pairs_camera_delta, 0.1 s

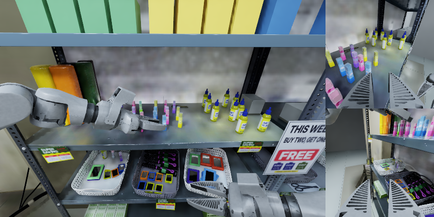R 106 296 458, -87 16 47, 37 -41 83, 50. L -14 64 527, 76 21 62, 55 31 -77, 45. Base. Camera 749, 0 -89 -45

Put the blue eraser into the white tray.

R: position x=+0 y=+0 z=+0 rotation rx=+0.1 ry=+0.1 rz=+0.0 grip=+1 | L: position x=-18 y=-19 z=+11 rotation rx=+1.6 ry=-4.0 rz=+1.7 grip=+1 | base forward=+0 left=+0 turn_left=+0.0
